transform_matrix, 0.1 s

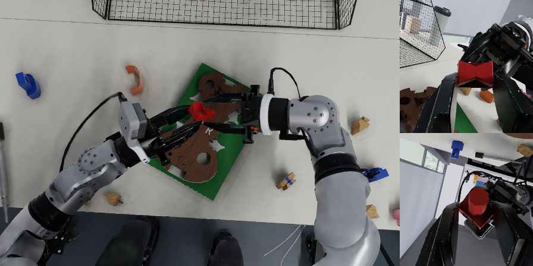R 333 -7 159, -7 93 -37, -94 -18 -29, 31. L 319 18 161, 63 -77 10, -74 -57 35, 29. Camera 144 -33 823, 22 5 -97, 21 -98 0
right matrix: 0.333 -0.940 -0.067 0.333 -0.331 -0.183 0.926 -0.007 -0.883 -0.286 -0.372 0.159; gripper: 0.031
left matrix: 0.214 -0.744 0.633 0.319 0.295 -0.568 -0.768 0.018 0.931 0.351 0.098 0.161; gripper: 0.029

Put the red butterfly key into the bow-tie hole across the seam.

right matrix: 0.326 -0.943 -0.065 0.332 -0.335 -0.180 0.925 -0.006 -0.884 -0.280 -0.375 0.156; gripper: 0.003
left matrix: 0.213 -0.745 0.632 0.319 0.296 -0.567 -0.768 0.018 0.931 0.351 0.099 0.161; gripper: 0.018
